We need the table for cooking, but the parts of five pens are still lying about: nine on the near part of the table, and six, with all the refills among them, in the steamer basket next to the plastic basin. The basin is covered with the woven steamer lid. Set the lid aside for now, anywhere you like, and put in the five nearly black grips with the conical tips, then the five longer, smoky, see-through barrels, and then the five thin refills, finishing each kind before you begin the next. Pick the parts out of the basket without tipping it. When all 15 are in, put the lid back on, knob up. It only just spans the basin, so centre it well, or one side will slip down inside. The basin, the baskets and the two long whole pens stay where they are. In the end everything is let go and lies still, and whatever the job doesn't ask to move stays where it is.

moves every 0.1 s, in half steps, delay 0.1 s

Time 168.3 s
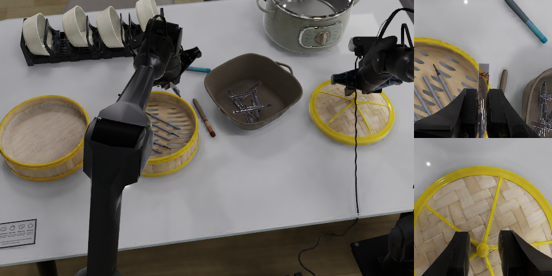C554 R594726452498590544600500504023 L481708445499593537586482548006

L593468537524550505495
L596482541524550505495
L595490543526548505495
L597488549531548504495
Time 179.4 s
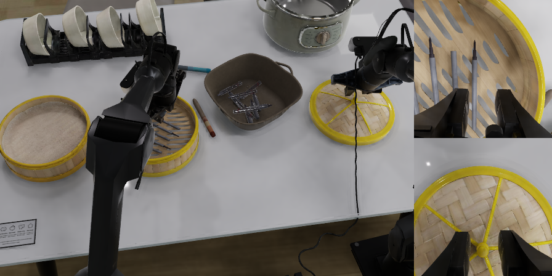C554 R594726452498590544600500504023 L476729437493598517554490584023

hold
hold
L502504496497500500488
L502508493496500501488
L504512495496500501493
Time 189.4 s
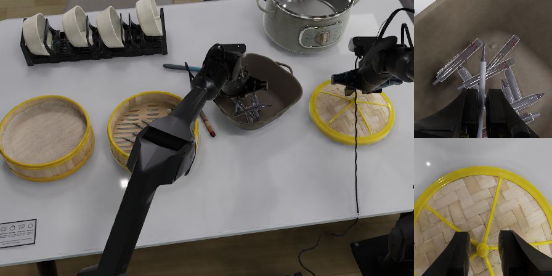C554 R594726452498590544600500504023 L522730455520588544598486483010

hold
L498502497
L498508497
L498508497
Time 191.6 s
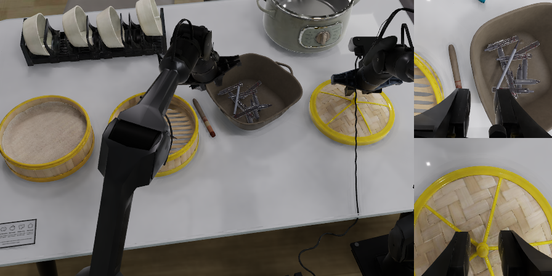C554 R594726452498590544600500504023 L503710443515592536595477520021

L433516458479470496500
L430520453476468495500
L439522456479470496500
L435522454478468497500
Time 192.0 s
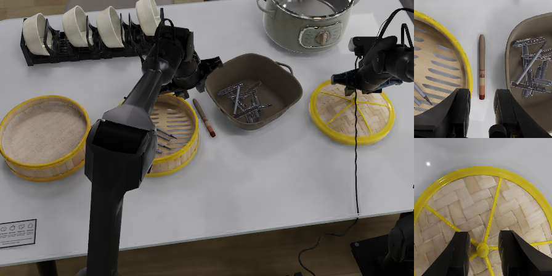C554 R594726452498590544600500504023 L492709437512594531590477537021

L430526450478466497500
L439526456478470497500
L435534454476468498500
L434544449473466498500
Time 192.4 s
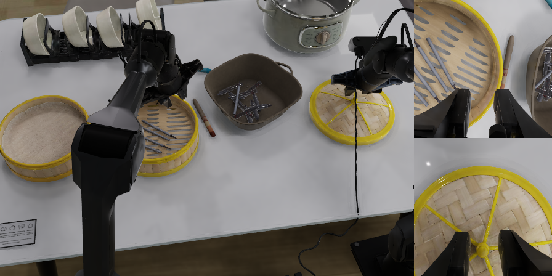C554 R594726452498590544600500504023 L483709431508596526583479552021

L443544451476470498500
L445560454474470499500
L452568456474470499500
L457570462474470499500
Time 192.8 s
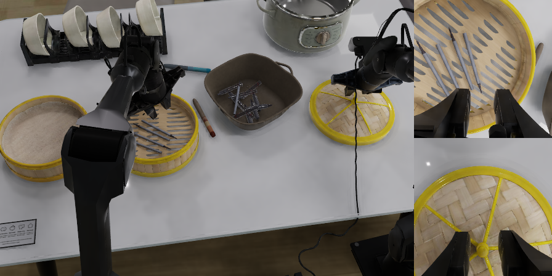C554 R594726452498590544600500504023 L474713425505598519574483565021

L466568471477470500500
L475566476478472501500
L482568479478476501500
L483566478478480504500
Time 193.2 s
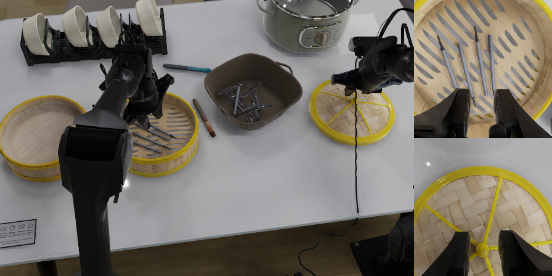C554 R594726452498590544600500504023 L470718423504599514564486576021

L483560478480482503500
L484556479480480503500
L486556478480480503500
L486556478478478504500
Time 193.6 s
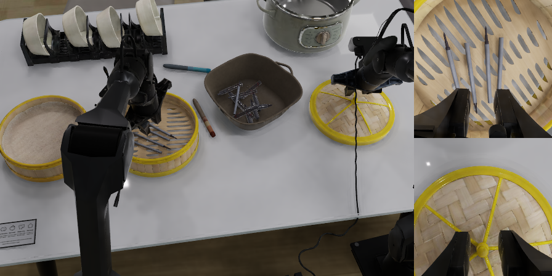C554 R594726452498590544600500504023 L470723422503599511557490581021

L489554478478478504500
L490546480480480503500
L490536480482488503500
L490530480485492504500
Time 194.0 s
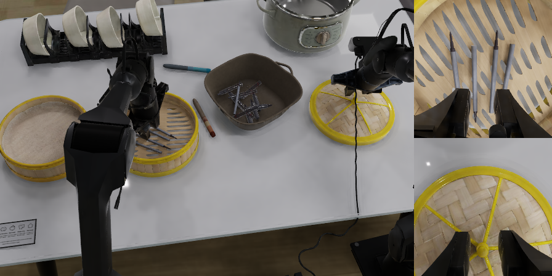C554 R594726452498590544600500504023 L469726423501600508549493587021

L492528479485496504500
L492530479485496504500
L492528479484496502500
L493524480487498502500
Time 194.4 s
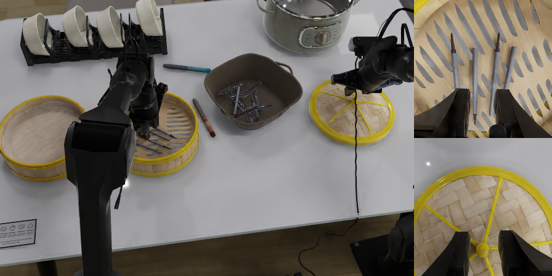C554 R594726452498590544600500504023 L468728422500600507548494588021

L495516484491498502500
L498508491
L498506491
L500504493
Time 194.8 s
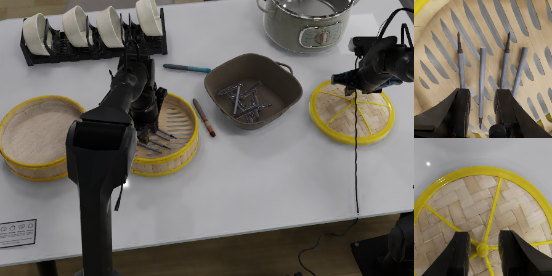C554 R594726452498590544600500504023 L468729421499600503547497588021

L499504496
hold
hold
hold
L495504506500500500486
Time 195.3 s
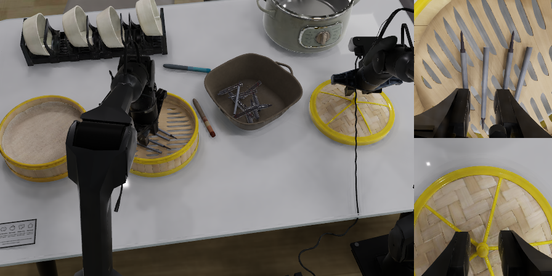C554 R594726452498590544600500504023 L468730420499600502547498588021

L490508513500500500486
L488506514500500500494
L490502513
L494498512
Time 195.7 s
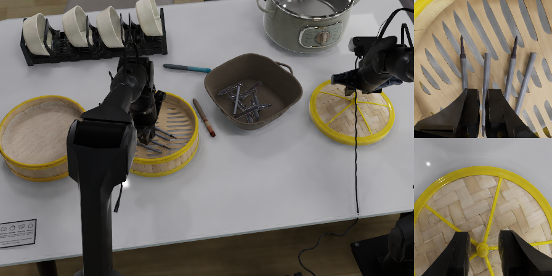C554 R594726452498590544600500504023 L467732421499600501546500589004

L497496510
L497494510
L497500510502502499500
L497506510
L499506508500502500500
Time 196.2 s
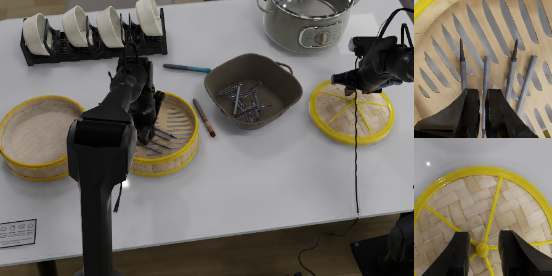C554 R594726452498590544600500504023 L467733421499600500546500589004

L498510507
L498516507497500500500
L498514504
L498508504
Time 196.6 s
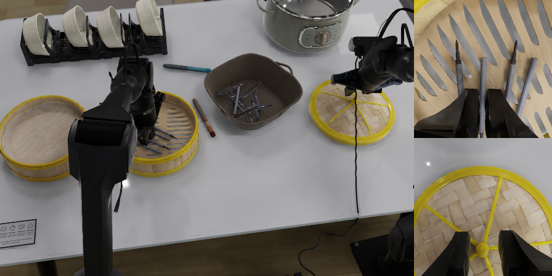C554 R594726452498590544600500504023 L467734421499600499547501588004

L498506504
L498506504
L498506504
L498506504
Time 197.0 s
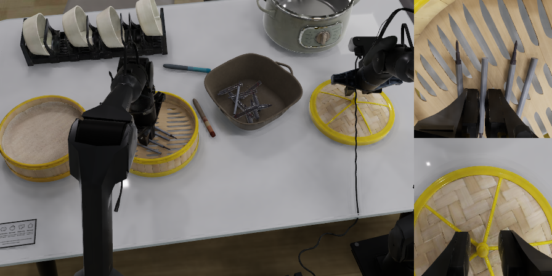C554 R594726452498590544600500504023 L466734421499600499547501588004

L497504502
L498504501
L498504501
L498504501
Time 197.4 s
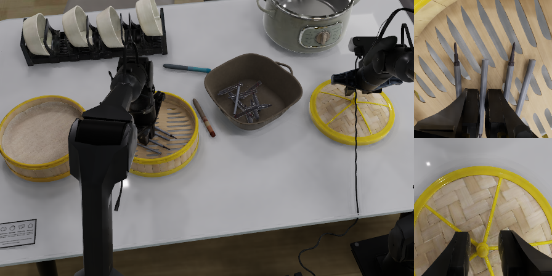C554 R594726452498590544600500504023 L466734422499600499547501588004

L498504501
L499504498
L499504498
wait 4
L499502498498500501496
hold
hold
hold
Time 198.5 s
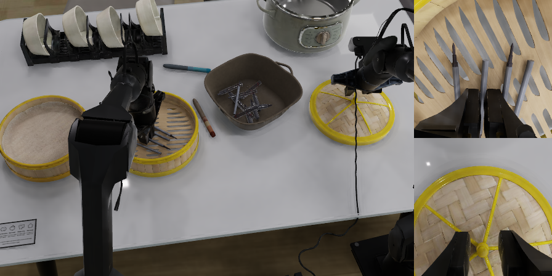C554 R594726452498590544600500504023 L466734422499600500547501588002

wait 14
L500492497502500499498
L500482497504500499498
L499470498507500500498
L499458498510500500498
L500442500513508498498
L504424505521514494498
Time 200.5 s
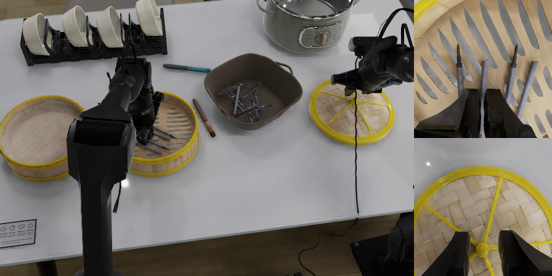C554 R594726452498590544600500504023 L466734421499600500547500589002

L508390511530520493498
L512364513537524492498
L528348521540526493498
L542342526541526492498
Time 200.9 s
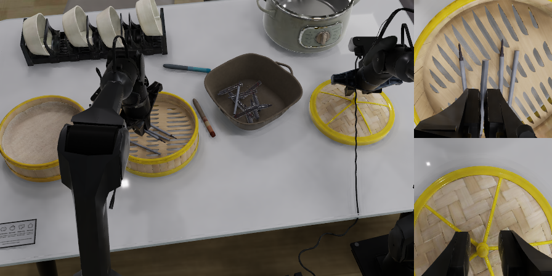C554 R594726452498590544600500504023 L465722422502599510555490583002

L560366537538524491498
L576390541534524492498
L586410541530522493498
L592430546528522494498
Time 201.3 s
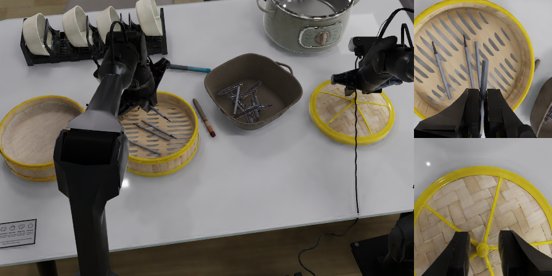C554 R594726452498590544600500504023 L471707427507597524564477574002

L596448548525522494498
L597458549525522494498
L600458553526522495498
L601454557531520494498
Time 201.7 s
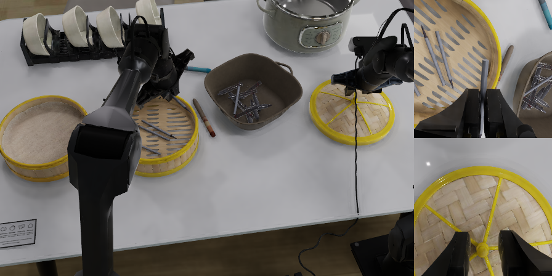C554 R594726452498590544600500504023 L483706433511595528571473566002

L601452557532520493498
L597450559534520495498
L597448559534520495498
L599444558535520494498
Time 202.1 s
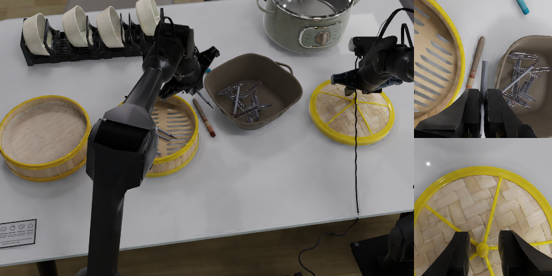C554 R594726452498590544600500504023 L497709440514593533576469557002

L598444557538520494498
L597444555538520494498
L591442551538518494498
L570434540534514492498
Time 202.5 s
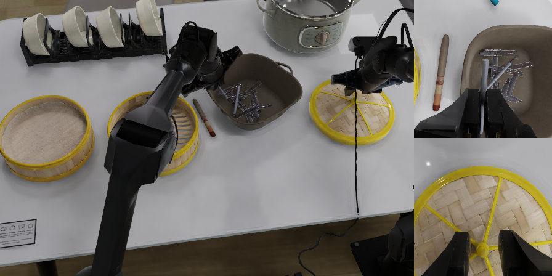C554 R594726452498590544600500504023 L509714448517591538581465547002

L560436533532514493498
L553434530532514493498
L551434531531514494498
L549430528530512493498
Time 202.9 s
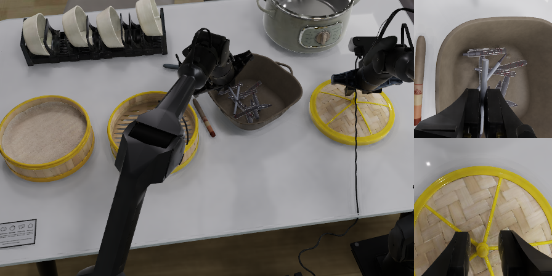C554 R594726452498590544600500504023 L515718451518590540584465541002

L545426524528510491498
L537418520528508491498
L534416519528510491498
L533418518528512494498
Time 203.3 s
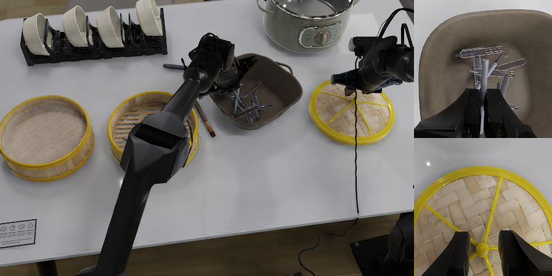C554 R594726452498590544600500504023 L517722452519589541586465537002

L533424518526512495498
L532428516525512494498
L532424516525510494498
L532414516526508491498
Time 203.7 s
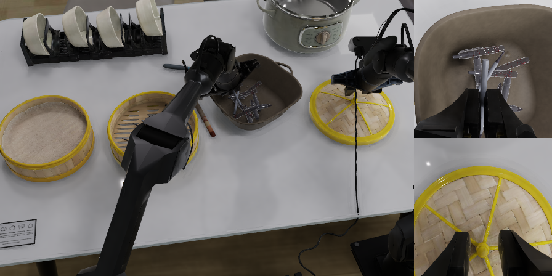C554 R594726452498590544600500504023 L518724453518589541588467533002

L529412516526506491498
L529410516526506491498
L531408514524506489498
L530410513523506490498
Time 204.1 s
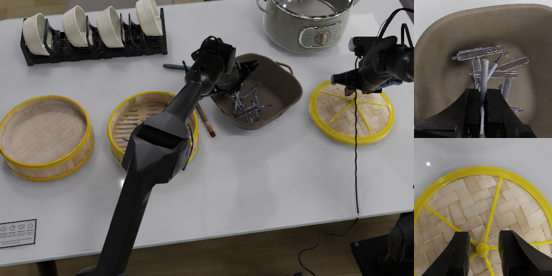C554 R594726452498590544600500504023 L518724453519589542589466532002

L524416512521504492498
L517434510517502492498
L508462507509500496498
L501488504
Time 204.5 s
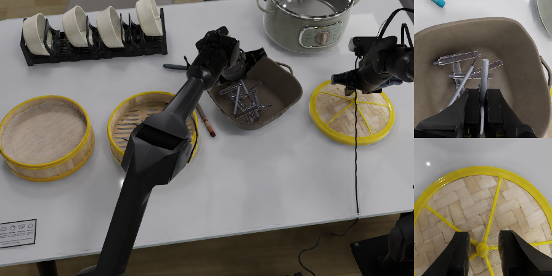C554 R594726452498590544600500504023 L522714455523584549588461527002

hold
L497508500
L499508498
L497508500
L499508498
L499506498
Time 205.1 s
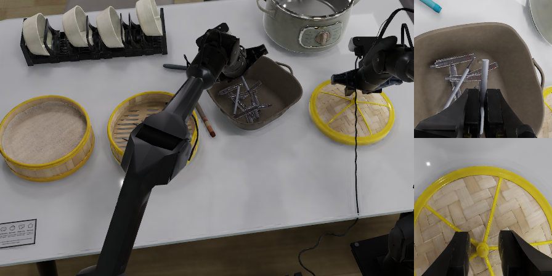C554 R594726452498590544600500504023 L522713455523583550588460526002

L499504498
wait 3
L500514500
L500526500497500502498
L500544500494500502498
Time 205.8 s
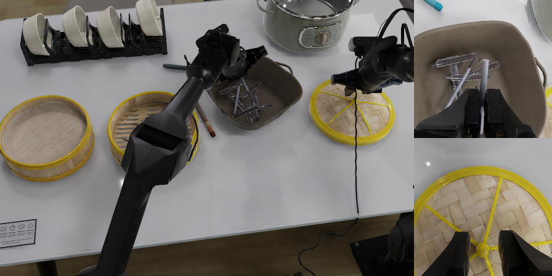C554 R594726452498590544600500504023 L522714455523584549588460527002

L500552500
L500552500496500501498
L501536502
L502528503498502501498
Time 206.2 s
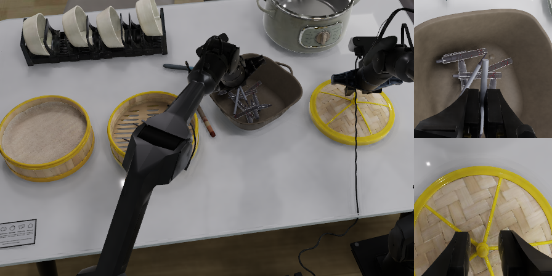C554 R594726452498590544600500504023 L521722454521586546589463528002

L502524503
L502522503498500501498
L502520503
L501518502
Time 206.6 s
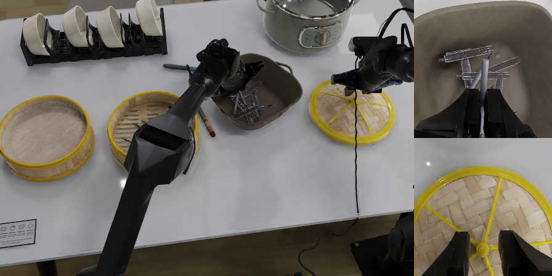C554 R594726452498590544600500504023 L521726454521587545589464529002

L503516500498502501498
L503516500
L503516500497502502498
L502508499
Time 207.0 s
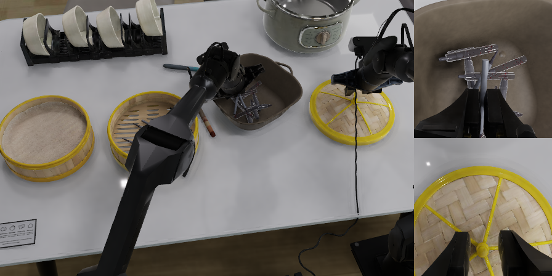C554 R594726452498590544600500504023 L521729455520588544589465529002

hold
L500500497498500501515
L502500499500500500515
L502500499500500500510
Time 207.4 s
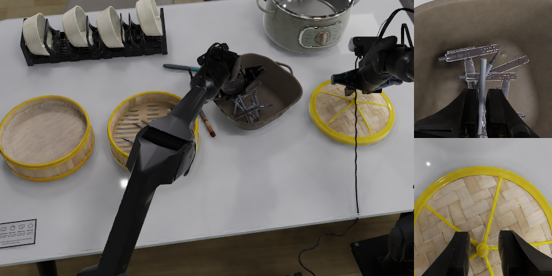C554 R594726452498590544600500504023 L521729455520588543589465529010

hold
hold
hold
hold
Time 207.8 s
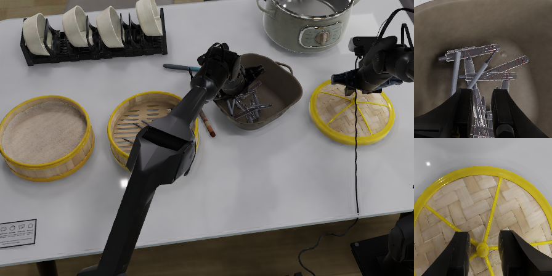C554 R594726452498590544600500504023 L522729455520588543589466529016

hold
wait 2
L499482498502498499500
L500464500504496495500
L495426496504490492500
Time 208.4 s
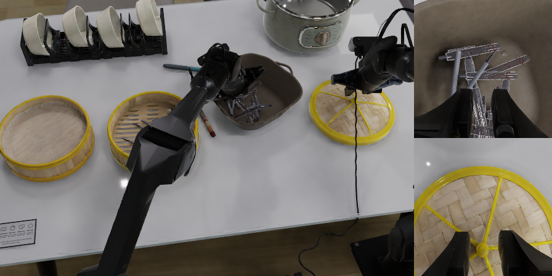C554 R594726452498590544600500504023 L522729454520588543589466529016

L488396494504484489500
L466404478497480492513
L444422469491478494513
L431448462486480498507
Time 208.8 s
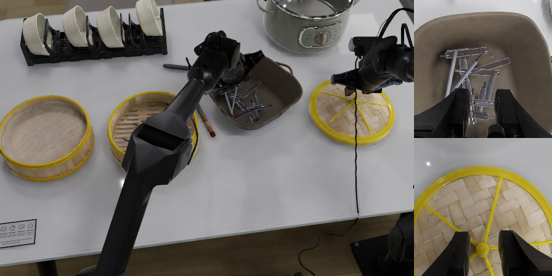C554 R594726452498590544600500504023 L520716452520587546586462535025

L419480459481478502500
L415500457480478503500
L414510452477476502500
L440510467484484502500
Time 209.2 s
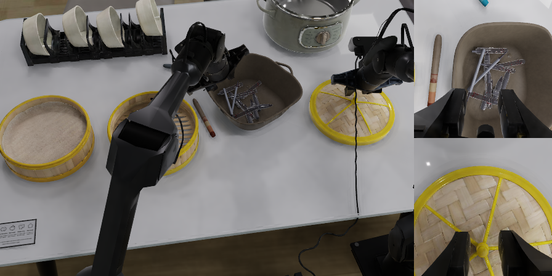C554 R594726452498590544600500504023 L509710445515590540582466547028

L439512466484482502500
L433514461481480502500
L423518451480478503500
L439516466484482502500
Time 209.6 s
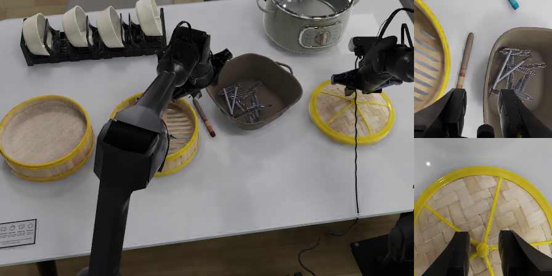C554 R594726452498590544600500504023 L500710439511593535577470556028

L438518464482482503500
L432520459480480503500
L420524447476478505500
L437522460481482504500
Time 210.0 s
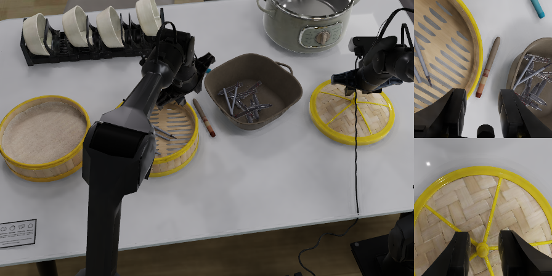C554 R594726452498590544600500504023 L490709434507595530572474564028

L437526460481482504500
L431530455481480504500
L421536445476476505500
L437532460481480504500
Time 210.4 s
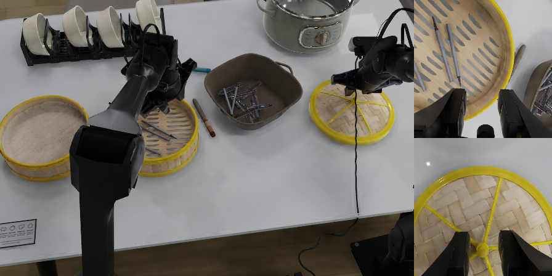C554 R594726452498590544600500504023 L481710428503597526566479572028

L444546462481480504500
L442560459479480506500
L439570456476478505500
L450558467481482504500
